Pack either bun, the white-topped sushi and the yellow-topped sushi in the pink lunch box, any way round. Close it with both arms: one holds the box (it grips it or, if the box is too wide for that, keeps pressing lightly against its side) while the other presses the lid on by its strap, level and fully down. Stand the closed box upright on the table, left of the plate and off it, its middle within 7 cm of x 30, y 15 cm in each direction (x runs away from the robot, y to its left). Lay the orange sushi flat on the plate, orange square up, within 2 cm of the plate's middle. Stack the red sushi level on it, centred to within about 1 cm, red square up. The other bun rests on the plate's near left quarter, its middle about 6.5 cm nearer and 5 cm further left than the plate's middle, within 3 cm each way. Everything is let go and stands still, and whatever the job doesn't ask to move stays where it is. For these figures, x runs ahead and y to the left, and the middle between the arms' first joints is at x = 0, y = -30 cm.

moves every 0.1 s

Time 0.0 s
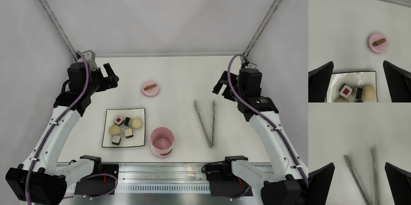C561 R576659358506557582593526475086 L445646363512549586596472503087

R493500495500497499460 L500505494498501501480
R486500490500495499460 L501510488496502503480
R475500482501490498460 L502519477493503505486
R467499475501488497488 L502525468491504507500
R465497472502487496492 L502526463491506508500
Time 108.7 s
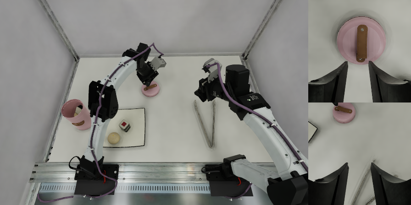C561 R543652356445549567578504562036 L483691392533592523551504414035

L512499495499503498500
L512499496498503498500
L512499496499503498500
L511499496499503498500
L508502496499502498500
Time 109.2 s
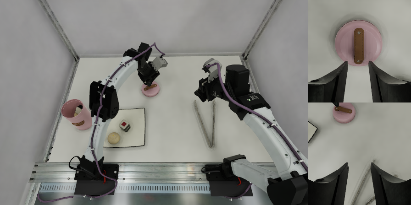C561 R543652356445549567578504562036 L486690391534591522549503413035

L504502498
L500502500
L498502501
L497502501
L497502501
L498502501
L498502501
L498502501
L498502501
L499502500
hold
L498505502502501496500
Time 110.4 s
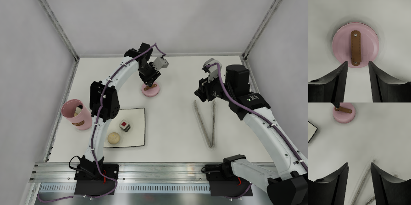C561 R543652356445549567579504562036 L487691390536591521548501412035

L496509503504502491500
L495513504505502490500
L496500509509501489500
L496499510508500492500
L497507509506499496500
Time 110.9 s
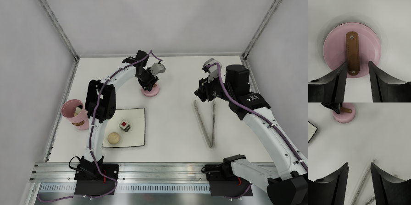C561 R543652356445549567579504562036 L486699389543588521546498411035

L499505508505499497500
L501505508505500497500
L499505504503500498500
L497505501
L496505500
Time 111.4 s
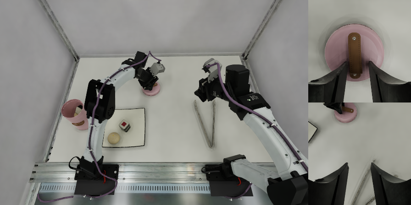C561 R543652356445549567579504562036 L486701392547585524546500411035

L495505499
L495505498
L494505498
L494505498499499503464
L494505498499499503464
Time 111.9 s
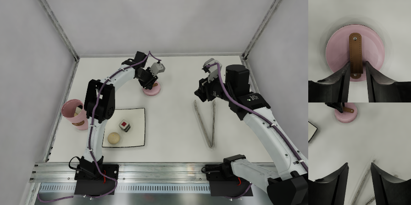C561 R543652356445549567579504562036 L487701392548584525546501411024

L494506498499499503476
L494506497499499503480
L494505497499499503480
L494506497499499503480
L494499497498499503490
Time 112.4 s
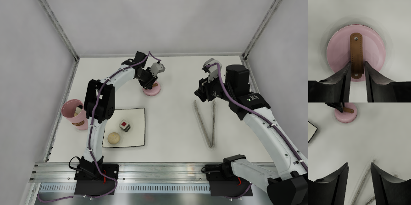C561 R543652356445549567579504562036 L487701392548584526546501411021

L494493497498499503490
L494481497498499503490
L494468497498499503490
L495463498499499503490
L498458501
L501464504503499499490
